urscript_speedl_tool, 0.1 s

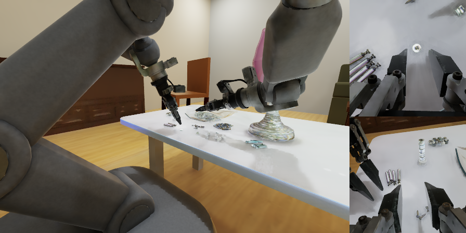R 105 128 663, -65 34 68, 72 0 69, 28. L 17 177 657, 41 91 10, 24 0 -97, 25. Camera 217, 0 23 97, 100 0 0

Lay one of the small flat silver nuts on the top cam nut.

speedl(in_tool([0.000, 0.000, 0.000, 0.00, 0.00, 0.00]), a=5) # right
rq_move(171) # right
speedl(in_tool([-0.003, 0.001, 0.041, 0.00, 0.00, 0.00]), a=5) # left
rq_move(186) # left
